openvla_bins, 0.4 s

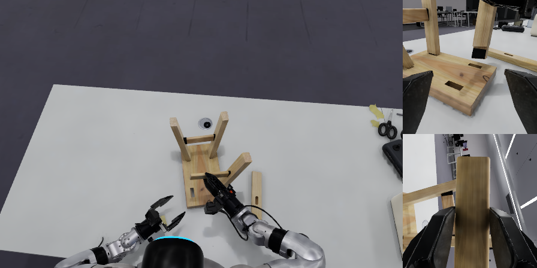R 17 133 910, -66 -69 31, 17 -53 -83, 28. L -80 228 955, 79 -55 29, 62 67 -42, 63. Camera 1043, 0 -49 -87

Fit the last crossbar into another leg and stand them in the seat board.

127 129 130 128 128 128 0 128 128 128 128 128 128 191
